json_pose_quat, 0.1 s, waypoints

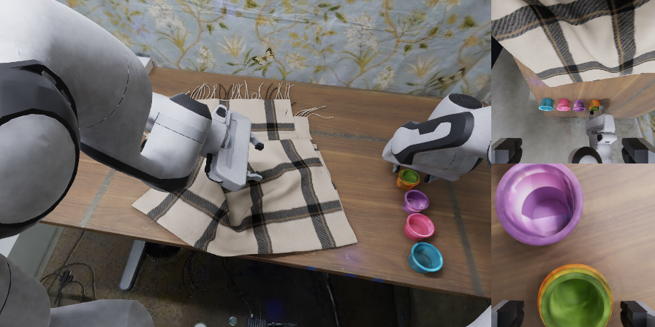R 603 -397 51, 0 0 -100, 26 97 0, 75. L 450 44 216, 7 -85 -53, 100 9 0, 78. Camera -6 -2 807, 60 10 -80, 17 -99 0
{"right": {"position": [0.603, -0.397, 0.051], "rotation": [0.001, -0.129, -0.992, 0.001], "gripper": 0.075}, "left": {"position": [0.450, 0.044, 0.216], "rotation": [0.357, 0.590, 0.646, -0.328], "gripper": 0.078}}

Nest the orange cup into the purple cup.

{"right": {"position": [0.597, -0.396, 0.045], "rotation": [0.000, -0.132, -0.991, 0.001], "gripper": 0.076}, "left": {"rotation": [0.357, 0.589, 0.647, -0.327]}}
